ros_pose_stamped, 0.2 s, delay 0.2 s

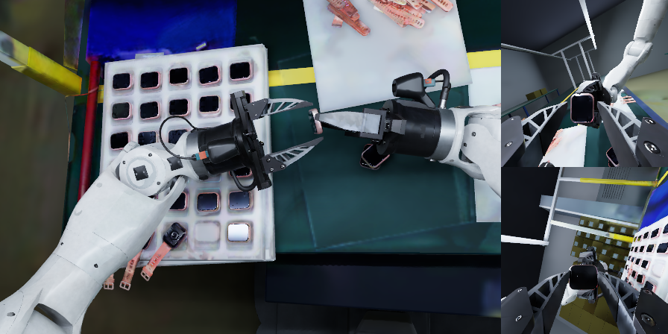R 351 85 220, 8 94 32, 26 29 -92, 43. L 349 106 225, 23 -97 4, -91 -23 -34, 48. Camera 155 -8 893, 18 28 -94, 5 -96 -27
right_pose: {position: {x: 0.3511, y: 0.0853, z: 0.2204}, orientation: {x: -0.580, y: -0.045, z: -0.129, w: 0.803}}
right_gripper: {position: 0.0427}
left_pose: {position: {x: 0.3490, y: 0.1058, z: 0.2251}, orientation: {x: 0.464, y: -0.516, z: 0.633, w: 0.342}}
left_gripper: {position: 0.0480}

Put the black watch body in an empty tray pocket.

right_pose: {position: {x: 0.3509, y: 0.0857, z: 0.2198}, orientation: {x: -0.580, y: -0.045, z: -0.129, w: 0.803}}
right_gripper: {position: 0.0336}
left_pose: {position: {x: 0.3494, y: 0.1050, z: 0.2245}, orientation: {x: 0.463, y: -0.513, z: 0.636, w: 0.345}}
left_gripper: {position: 0.0256}
